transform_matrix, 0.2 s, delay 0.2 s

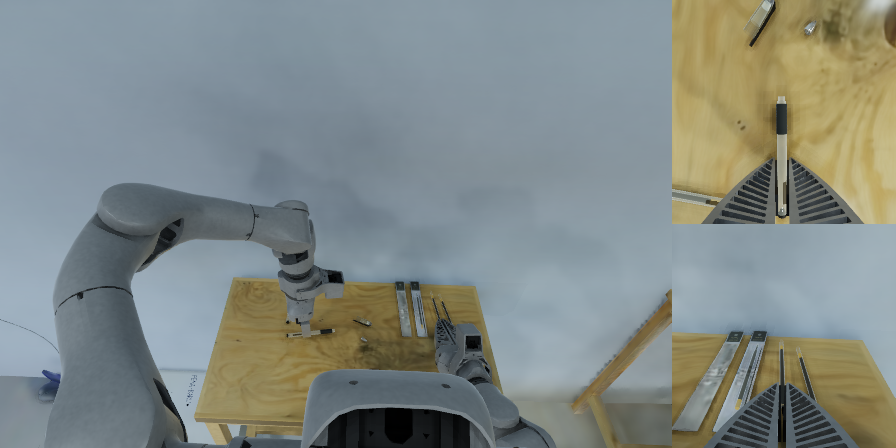R 513 -219 25, 89 8 -44, 8 -100 -1, 3. L 478 122 26, 1 -3 -100, -98 -17 0, 9. Camera -91 42 946, 72 2 -69, 4 -100 2
right matrix: 0.443 0.084 0.893 0.513 0.032 -0.996 0.078 -0.219 0.896 -0.006 -0.444 0.025; gripper: 0.003
left matrix: 0.174 -0.985 0.009 0.478 -0.984 -0.175 -0.034 0.122 0.035 -0.003 -0.999 0.026; gripper: 0.009

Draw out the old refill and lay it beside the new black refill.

right matrix: 0.438 0.086 0.895 0.515 0.035 -0.996 0.079 -0.218 0.898 -0.003 -0.440 0.019; gripper: 0.000
left matrix: 0.173 -0.985 0.011 0.479 -0.984 -0.173 -0.036 0.120 0.037 -0.005 -0.999 0.020; gripper: 0.006
